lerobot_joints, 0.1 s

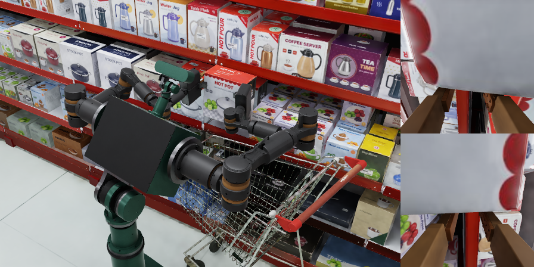R joints 39 82 -3 -103 -9 76 4, 731 -52 296, 93 34 12, -12 -2 99, 23. L joints -37 75 15 -115 14 104 -11, 703 179 297, 99 2 12, 12 2 -99, 26. Base. Head 0 30. Camera -730 -983 1237, 64 53 -56, 64 -77 0
{"right_j1.pos": 39.3, "right_j2.pos": 82.3, "right_j3.pos": -3.4, "right_j4.pos": -103.4, "right_j5.pos": -9.5, "right_j6.pos": 76.0, "right_j7.pos": 3.6, "right_grip.pos": 31, "left_j1.pos": -37.0, "left_j2.pos": 74.8, "left_j3.pos": 15.2, "left_j4.pos": -115.4, "left_j5.pos": 14.1, "left_j6.pos": 103.9, "left_j7.pos": -10.6, "left_grip.pos": 36, "forward.pos": 0.0, "left.pos": 0.0, "turn_left.pos": 0.0, "pan.pos": 0.0, "tilt.pos": 29.9}

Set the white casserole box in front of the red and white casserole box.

{"right_j1.pos": 37.9, "right_j2.pos": 82.4, "right_j3.pos": -4.4, "right_j4.pos": -102.9, "right_j5.pos": -11.2, "right_j6.pos": 76.0, "right_j7.pos": 4.5, "right_grip.pos": 31, "left_j1.pos": -35.8, "left_j2.pos": 74.8, "left_j3.pos": 16.4, "left_j4.pos": -114.9, "left_j5.pos": 15.4, "left_j6.pos": 103.9, "left_j7.pos": -11.4, "left_grip.pos": 34, "forward.pos": 0.0, "left.pos": 0.0, "turn_left.pos": 0.0, "pan.pos": 0.0, "tilt.pos": 29.9}
